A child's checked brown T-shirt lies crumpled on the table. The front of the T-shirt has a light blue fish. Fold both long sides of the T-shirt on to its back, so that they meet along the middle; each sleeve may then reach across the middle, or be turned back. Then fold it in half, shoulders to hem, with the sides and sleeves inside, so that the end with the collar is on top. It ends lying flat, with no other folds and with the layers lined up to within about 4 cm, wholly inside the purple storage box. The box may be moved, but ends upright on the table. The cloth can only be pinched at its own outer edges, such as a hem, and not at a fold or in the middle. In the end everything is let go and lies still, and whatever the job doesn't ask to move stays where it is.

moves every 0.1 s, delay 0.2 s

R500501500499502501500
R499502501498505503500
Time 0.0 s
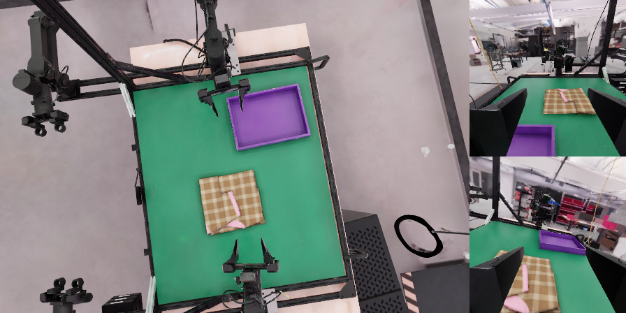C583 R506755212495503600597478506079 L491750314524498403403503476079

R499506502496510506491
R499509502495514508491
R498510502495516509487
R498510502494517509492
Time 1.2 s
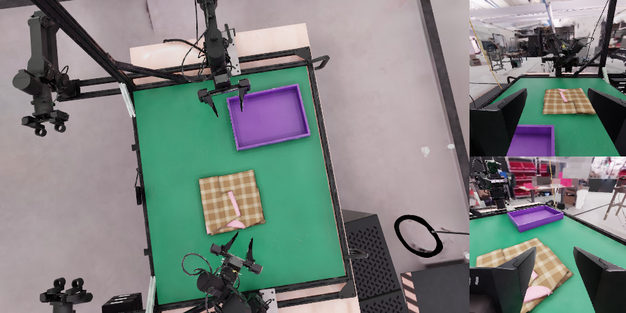C583 R503765214543529586589502455045 L491750314523498403403503476079

R497511502493517509490
R496511502494516509493
R497510501494516509495
R497510501494516510500
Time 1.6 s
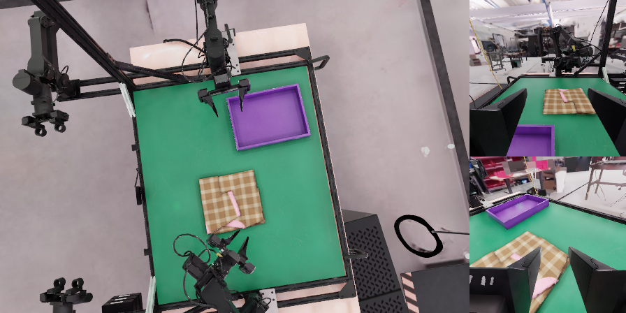C583 R502769215558543569574509433031 L491750314523498403403503476079

R496510501494517510500
R496511501493516510500
R496511501493516510500
R497511501493516509500
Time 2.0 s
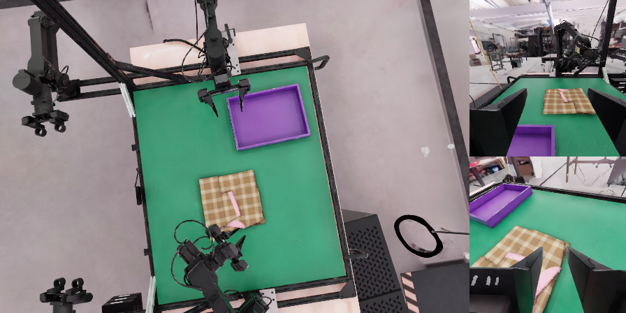C583 R500773215564555554557512419030 L491750314523498403403503476079

R495511501494516509500
R496510501494517509500
R496510501494517509500
R496510501494516509500
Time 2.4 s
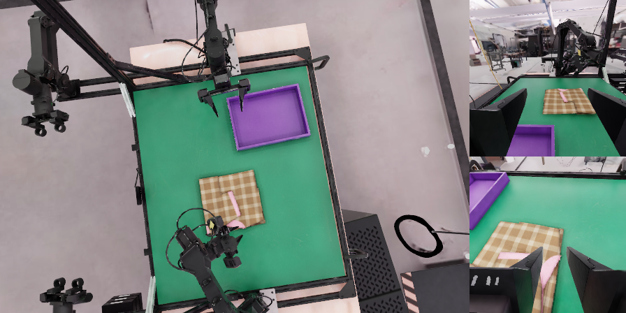C583 R498778216566569531533510406030 L491750314523498403403503477079

R496510500494516509500
R496509501494514509500
R497507501496510506500
R498505501497508505500
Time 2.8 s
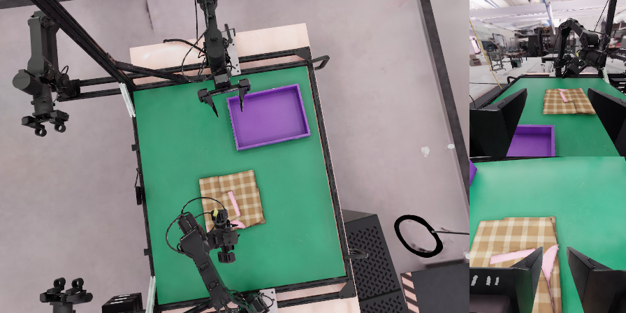C583 R497782216561578511510506401030 L491750314523498403403503477079

R498505500496507504500
R498505500496508505500
R498505500497507504500
R498504500498507504500
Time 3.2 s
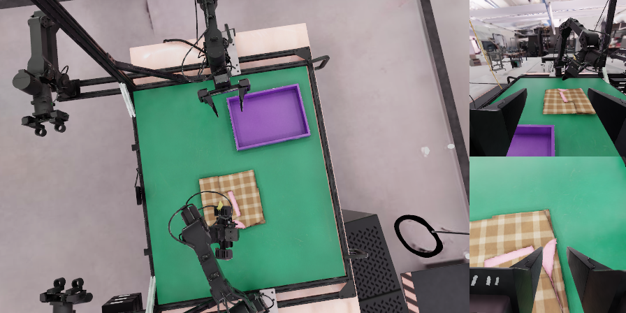C583 R496784216556583501500501400030 L491750314523498403403503477079

R498504500498506503500
R499502500499504502500
hold
hold
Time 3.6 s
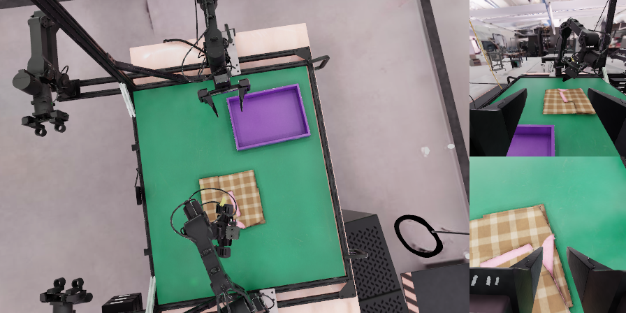C583 R495785216552585495491499400030 L491750314523498403403503477079

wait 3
R501507501
R501514504500501500500
R503519504499502500500
R503519504499503500500
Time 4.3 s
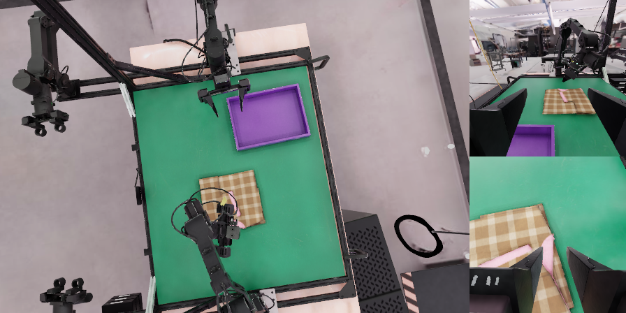C583 R495788217552585494490499400030 L491750314523498403403503477079

R503517503
R502510502
R500507500
R499508500
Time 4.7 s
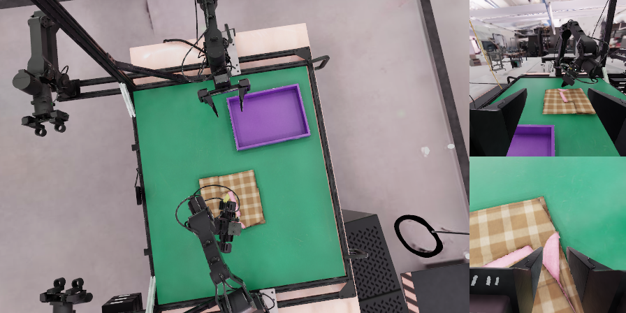C583 R496794218552585492487498401030 L491750314523498403403503477079

R500509500
R500507500
R500505499
R501504500
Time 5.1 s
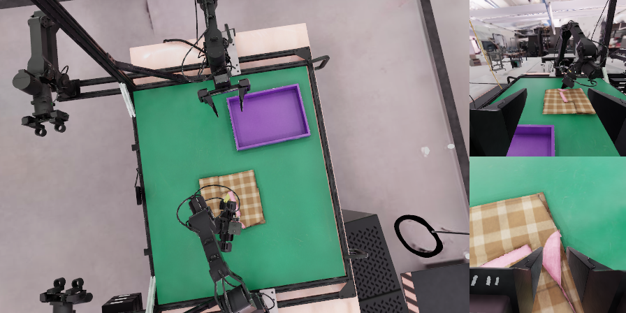C583 R496797218552585492488498401030 L491750314523498403403503477079

R501505500
R500505500
R500506500
R500504499
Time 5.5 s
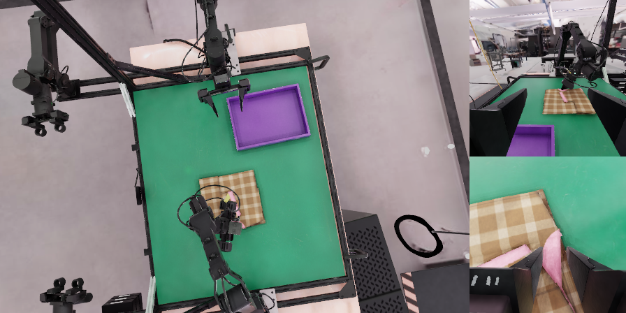C583 R496799218552585492487498401030 L491750314523498403403503477079

hold
hold
hold
hold
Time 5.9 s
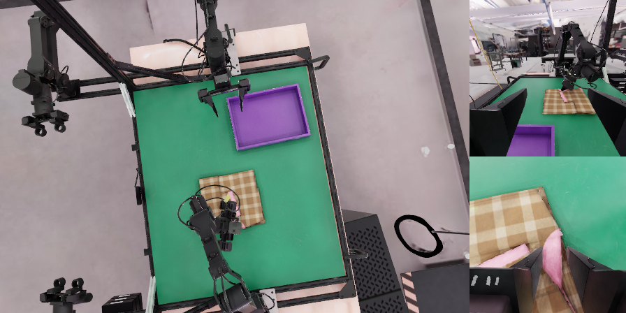C583 R496800218552585492487498401030 L491750314523498403403503477079

hold
hold
R500501501
R500503500
R500504500
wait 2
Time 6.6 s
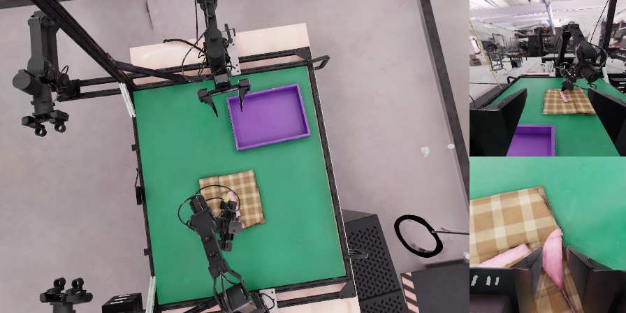C583 R497800218552585492488499401030 L491750314523498403403503477079

hold
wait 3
R500502500
R500504500
R500503499
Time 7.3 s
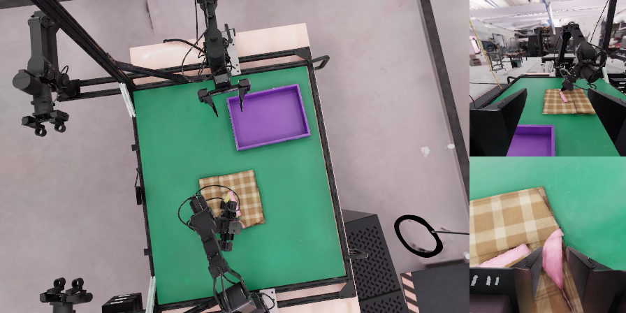C583 R497800218553585492488498401030 L491750314523498403403503477079

R500502499
R500502499
hold
R500502499
